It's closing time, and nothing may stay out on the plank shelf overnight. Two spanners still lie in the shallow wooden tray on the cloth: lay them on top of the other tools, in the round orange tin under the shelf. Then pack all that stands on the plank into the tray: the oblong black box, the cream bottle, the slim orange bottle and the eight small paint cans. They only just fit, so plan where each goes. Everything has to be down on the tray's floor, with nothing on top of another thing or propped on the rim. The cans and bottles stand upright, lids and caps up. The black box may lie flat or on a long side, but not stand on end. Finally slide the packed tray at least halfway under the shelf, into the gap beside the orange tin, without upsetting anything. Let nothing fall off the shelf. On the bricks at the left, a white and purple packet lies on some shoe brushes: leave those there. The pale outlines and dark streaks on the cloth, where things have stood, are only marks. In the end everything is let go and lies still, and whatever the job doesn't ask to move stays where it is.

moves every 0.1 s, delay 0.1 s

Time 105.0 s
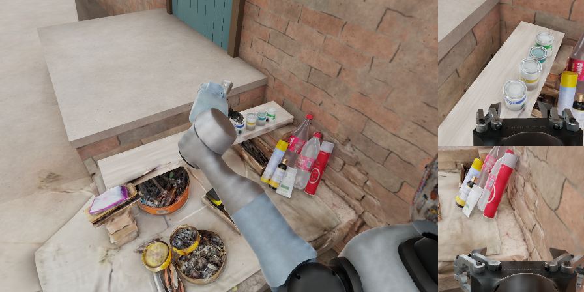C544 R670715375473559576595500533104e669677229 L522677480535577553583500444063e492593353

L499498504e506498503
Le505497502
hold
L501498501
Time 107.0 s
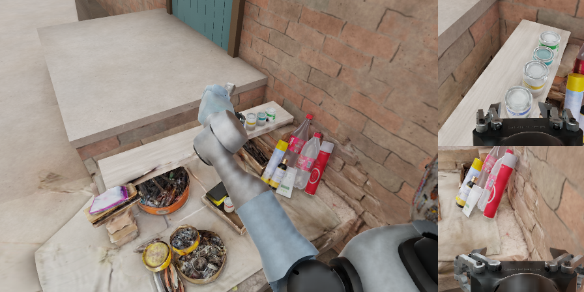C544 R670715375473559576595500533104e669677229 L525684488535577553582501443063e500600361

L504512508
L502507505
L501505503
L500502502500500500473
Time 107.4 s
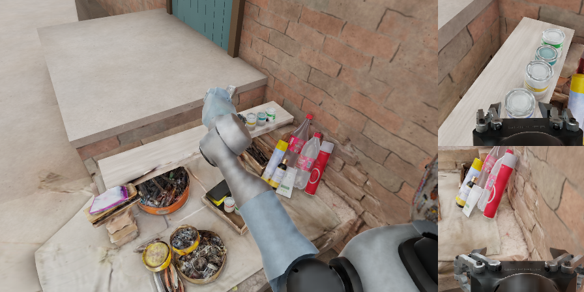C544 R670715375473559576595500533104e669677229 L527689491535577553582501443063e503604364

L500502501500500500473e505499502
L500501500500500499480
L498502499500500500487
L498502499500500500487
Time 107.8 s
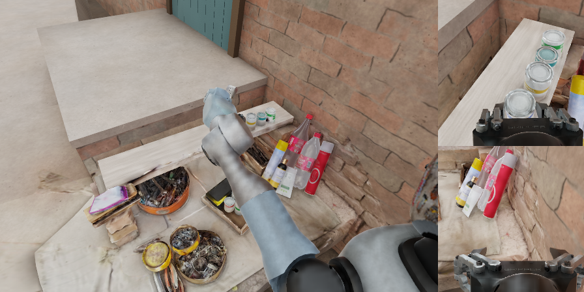C544 R670715375473559576595500533104e669677229 L528689492536577553582501443050e504604365

L498501499499500500487
L498501499
hold
hold
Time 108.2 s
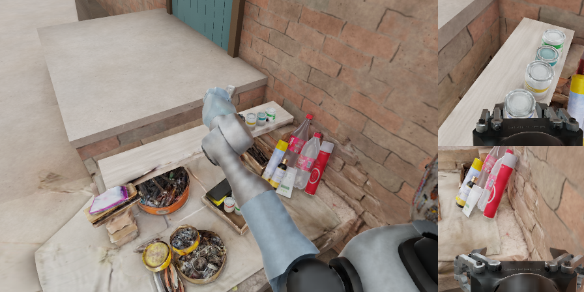C544 R670715375473559576595500533104e669677229 L527689491536577553582501443050e504604365

hold
L499494497
L497486493
L501478477500496500490
L505474465501492500490
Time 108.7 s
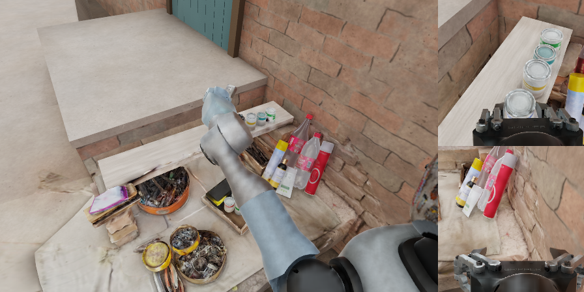C544 R670715375473559576595500533104e669677229 L526687489534578553583501445050e502601362

L523486446500490498490
L534501436499488498490
L538519432498487498490
L536527436499485498490
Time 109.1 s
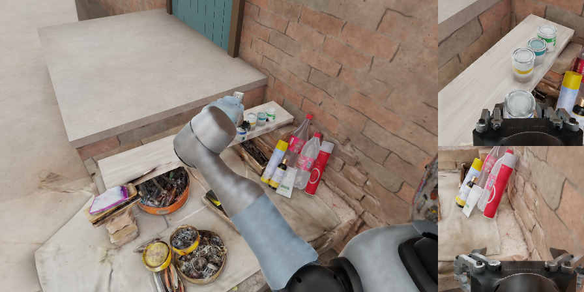C544 R670715375473559576595500533104e669677229 L530684470523577560593502462050e490587348

L531539440499484498490
L529545443498483498490
L528549444498483498490
L528551445498483499490
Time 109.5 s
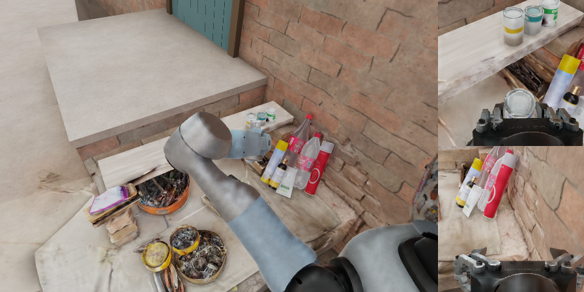C544 R670715375473559576595500533104e669677229 L539699449507576564599500489050e487588346

L527552446498483499490
L527553447498483499490e515540532
L525554448498484498490e517550532
L526556450498484498490
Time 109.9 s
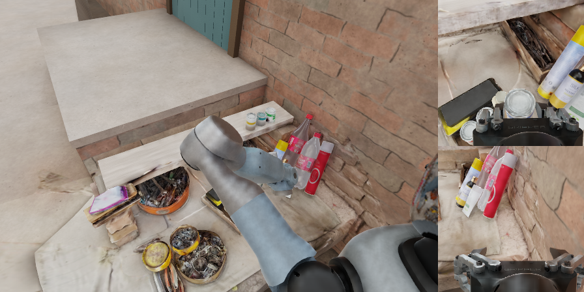C544 R670715375473559576595500533104e669677229 L546720428490577563599500516050e494599357

L521547459498487499490
L518538468498490499490e515548517
L510524482500493499490e502540506
L508517488500495498490
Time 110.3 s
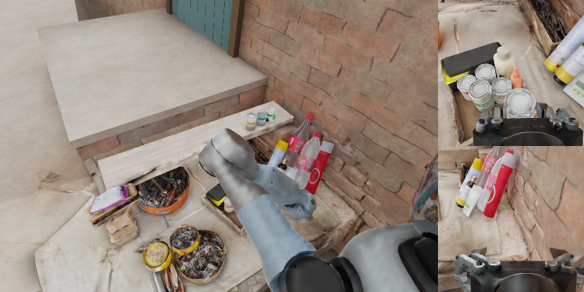C544 R670715375473559576595500533104e669677229 L553737413479578559594500534050e502616366

L503506497
L503500501
L502498503
L502498503
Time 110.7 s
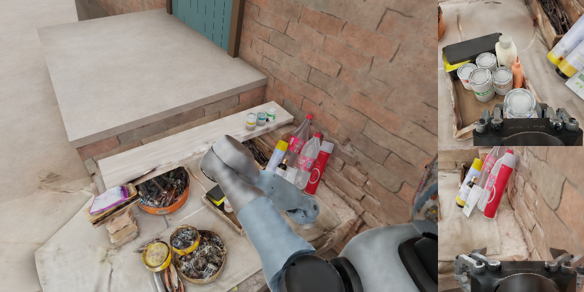C544 R670715375473559576595500533104e669677229 L554740411478578558593499537050e502622367

L502498503
L501498502
L501499502
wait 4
L495505513500498500490
L489510525500495500490
L485514531500493500490
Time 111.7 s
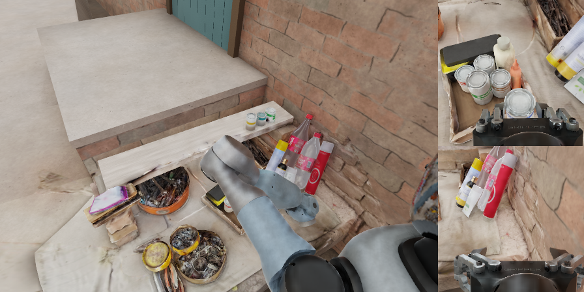C544 R670715375473559576595500533104e669677229 L553741414478578558592498538050e502623367

L486514528500494500490e493524496
L491509518500496500490e491522495
L492513508499497500490
L496516504
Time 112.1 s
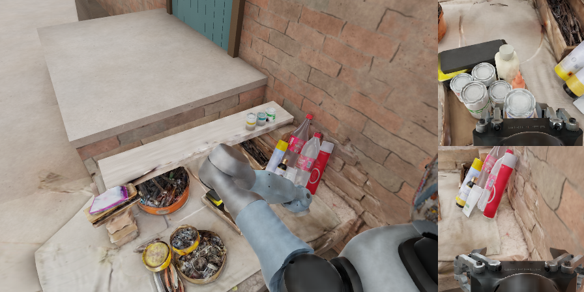C544 R670715375473559576595500533104e669677229 L549745424474578556590498544050e501630366

L497514503
L499512501
L499511501e499514498
L499511500e499514498
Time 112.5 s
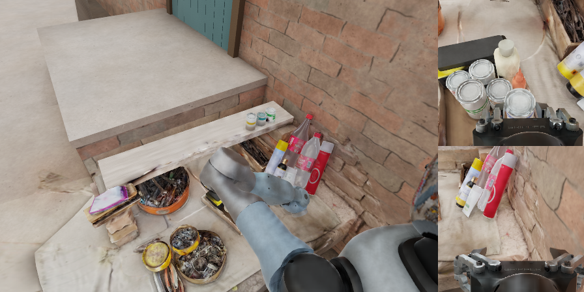C544 R670715375473559576595500533104e669677229 L549750425474578556590498544050e501634366

L498510498
L498506499
L499505500
L500506500
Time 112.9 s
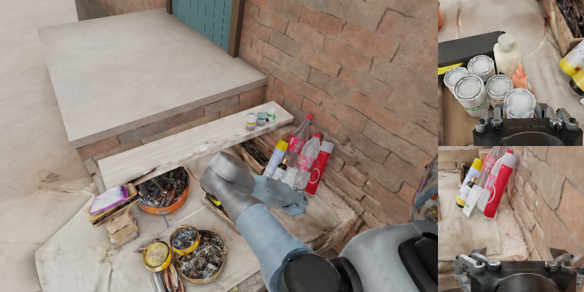C544 R670715375473559576595500533104e669677229 L549753425473579556590499545050e501637366

L500507500
L500507500
L499505500
L499503499
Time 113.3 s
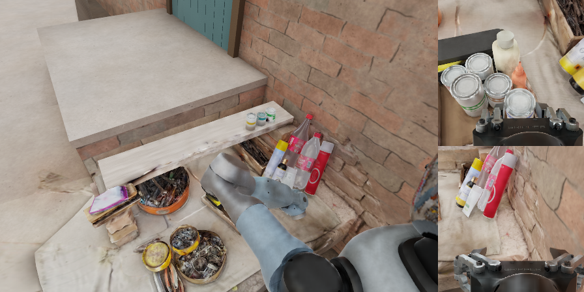C544 R670715375473559576595500533104e669677229 L549755425474579556590498545050e502638366

L499502499
L499502499
hold
hold
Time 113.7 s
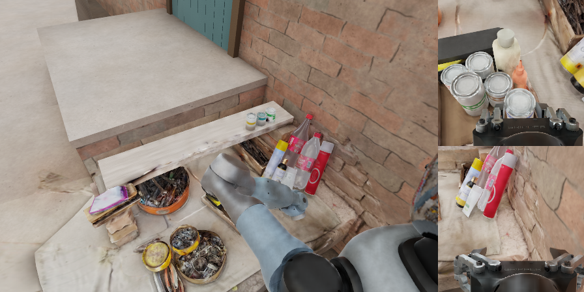C544 R670715375473559576595500533104e669677229 L549755425474579556590499544050e502639366

hold
L500500500500500500514
L500500500500500500507
L500500500500500500505
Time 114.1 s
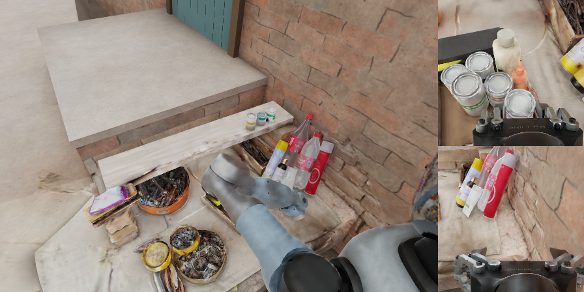C544 R670715375473559576595500533104e669677229 L549756425473579556590499544051e502639366

hold
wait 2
L502493495
L505486490
L507471489
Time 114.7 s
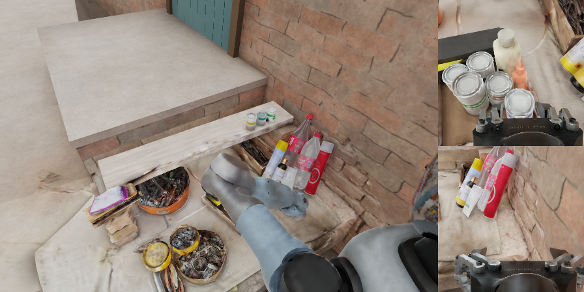C544 R670715375473559576595500533104e669677229 L549754424473579556589499545057e501637366

L507460491500502500500
L503447511501506500500
L498440528501509500500e477465487
L494435540502509500500e475465484
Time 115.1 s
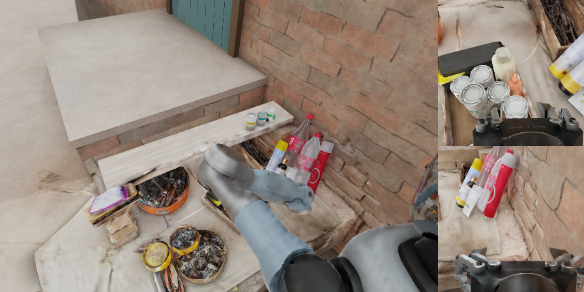C544 R670715375473559576595500533104e669677229 L551738424476579557592500539057e498627364

L494435540502509500500
L494437542501509500505
L492438545501509500505
L490441549502508500505
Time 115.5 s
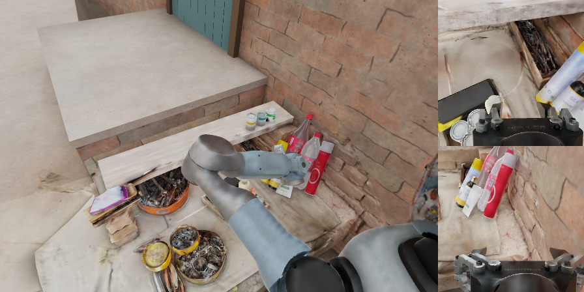C544 R670715375473559576595500533104e669677229 L549714440485578560597500525059e490614359

L489443550502508500500
L488447553502508500500
L487448555502508500500
L486450558502508501500
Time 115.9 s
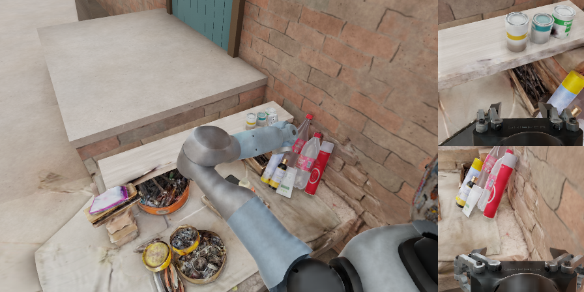C544 R670715375473559576595500533104e669677229 L547694459493578562599500511062e489605356

L487451560502509501500
L487459552502507501500
L487467543502504500500
L492479528501503500500
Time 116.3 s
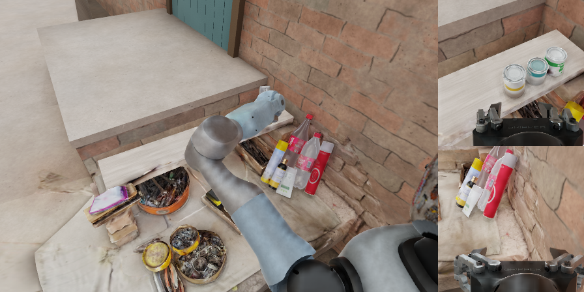C544 R670715375473559576595500533104e669677229 L543678480500577564600501498062e494601358

L494486518
L497493508e508491502
L499497503e506491500
L498498501
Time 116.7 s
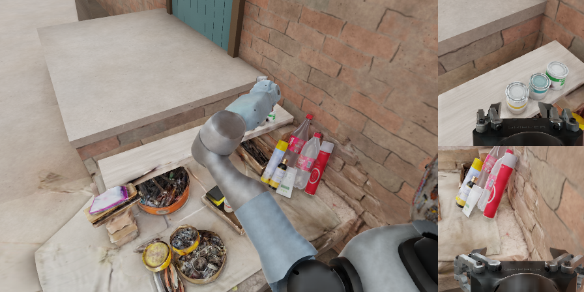C544 R670715375473559576595500533104e669677229 L542674486502577564600501496062e497600360

hold
hold
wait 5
L500504504
L500509508
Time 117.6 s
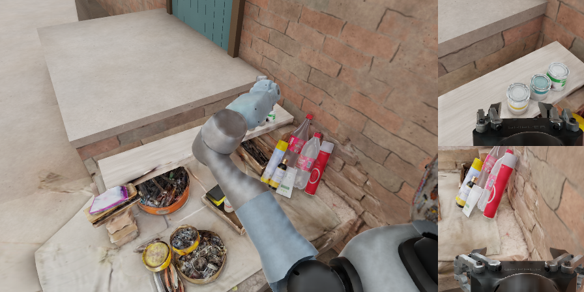C544 R670715375473559576595500533104e669677229 L542673487502576564600501496062e499599360

L499519514
L499526518e519508513
L498526518e521507513
L496522517
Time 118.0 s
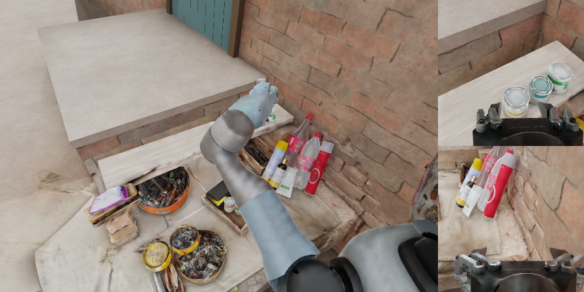C544 R670715375473559576595500533104e669677229 L543680492502576564600501495062e503601364

L495516513
L497513509
L497509506
L498507503
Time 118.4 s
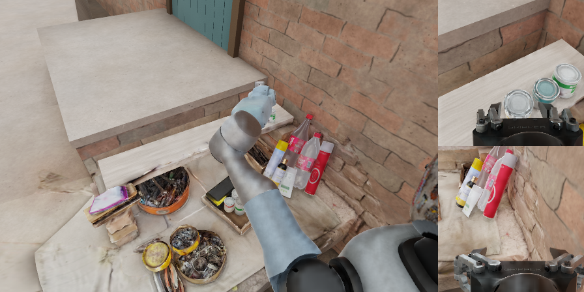C544 R670715375473559576595500533104e669677229 L542685497502576565600501496062e508604367

L498505501500500500474e505497501
L499503500500501500474e504495501
L498500500500501501481
L499499500500500501488
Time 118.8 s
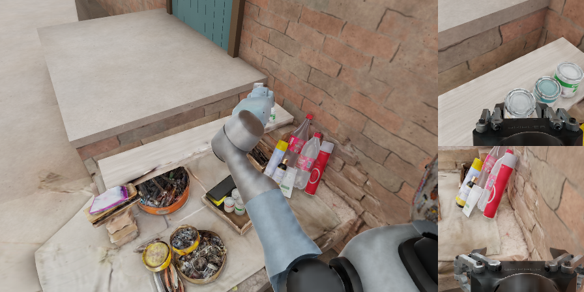C544 R670715375473559576595500533104e669677229 L542687498502577564600501495049e510604367

L500499500500500500488
L501499501500500500488
hold
hold
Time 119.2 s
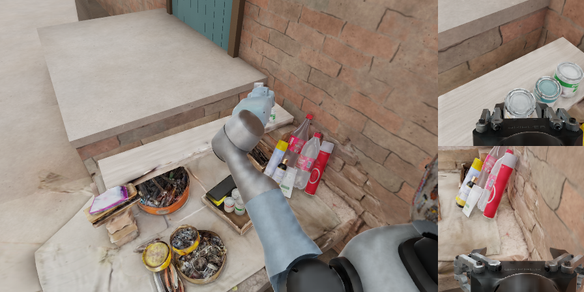C544 R670715375473559576595500533104e669677229 L542686498502577564600501495049e510604367

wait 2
L499493496
L499485492
L496479476
L493478462
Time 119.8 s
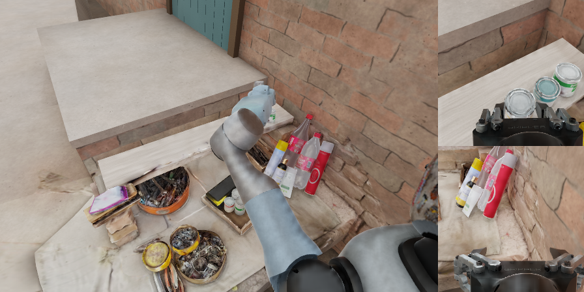C544 R670715375473559576595500533104e669677229 L542684496502577564600502496049e509602366

L490490444
L491501434e456475459
L490518429498502499490e459484460
L490525432
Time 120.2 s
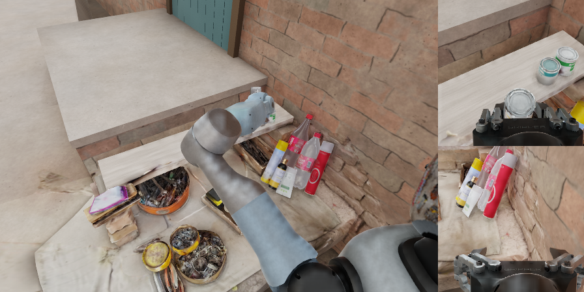C544 R670715375473559576595500533104e669677229 L535680474501576565600501497049e491593352

L489535436
L491541438498501499490
L491544438
L489544439
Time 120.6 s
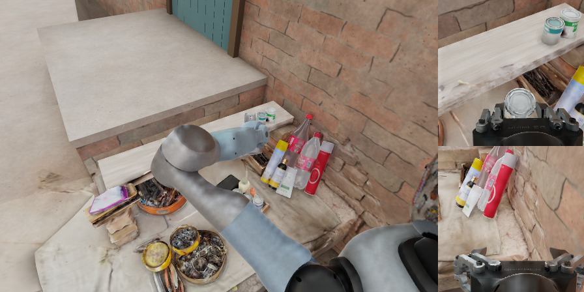C544 R670715375473559576595500533104e669677229 L530691453502577564600500496049e479593340

L490545440
L491547440
L491549440498501498490e476528472
L491549440498501498490e477529471
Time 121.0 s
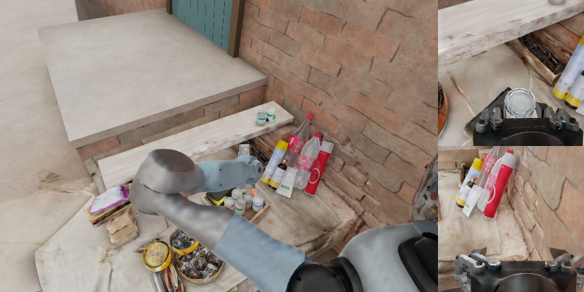C544 R670715375473559576595500533104e669677229 L523710429503576565600500496049e467601329

L490551441
L491552442
L492545451
L494537459497500499490
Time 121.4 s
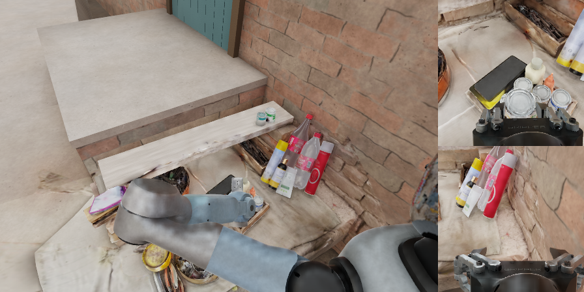C544 R670715375473559576595500533104e669677229 L518728408504577564600499495049e460611319

L497524474
L498516482
L501507492
L501503496
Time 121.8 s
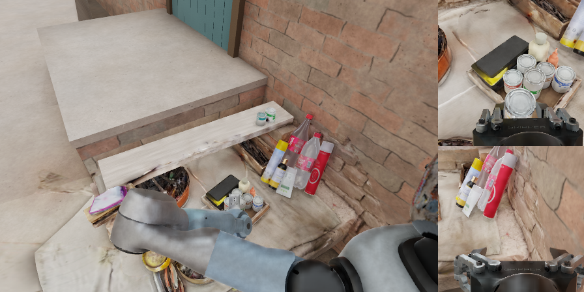C544 R670715375473559576595500533104e669677229 L516737399504578563600499496049e459615317

L502501499e498504496
L502500499
hold
hold
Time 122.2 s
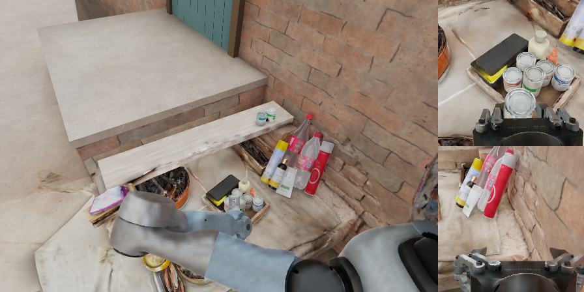C544 R670715375473559576595500533104e669677229 L516737398504578563600498495049e458616316

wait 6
L506507512500501499490
L512513524500503499490
L509510522
L506513518
